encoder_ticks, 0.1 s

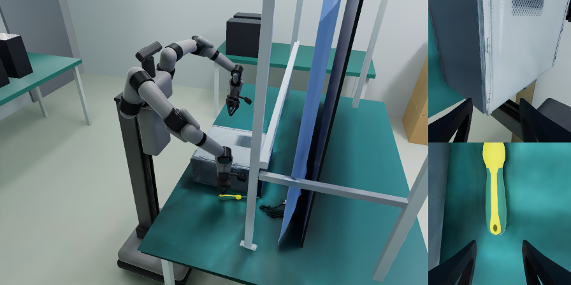R joints -66 16 -102 -60 115 42 14, 400 -104 75, -4 8 -100, 35 -93 -9, 45. L joints -69 78 -88 -77 80 53 -62, 276 371 237, 5 -72 -69, 5 -69 72, 45. Camera 774 -1207 1153, -29 77 -56, 93 36 0
1293,2232,892,1364,3359,2528,2203,45,1259,2936,1048,1172,2962,2650,1339,45

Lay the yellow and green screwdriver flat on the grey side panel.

1288,2208,865,1385,3374,2511,2187,45,1259,2936,1048,1172,2962,2650,1339,45
